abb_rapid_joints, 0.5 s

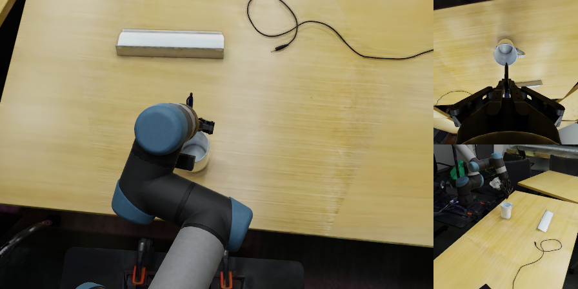R joints -202 -102 130 -140 -85 169, 464 -21 248, 37 -6 -92, 17 99 0, 10. Camera 150 -98 1150, 28 1 -96, 4 -100 0
MoveAbsJ [-201.9,-102.5,130.5,-139.8,-85.4,168.7], vmax, fine, tool0;
g_MoveTo 9.9;

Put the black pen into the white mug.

MoveAbsJ [-202.2,-100.2,134.3,-144.4,-85.7,168.3], vmax, fine, tool0;
g_MoveTo 0.2;
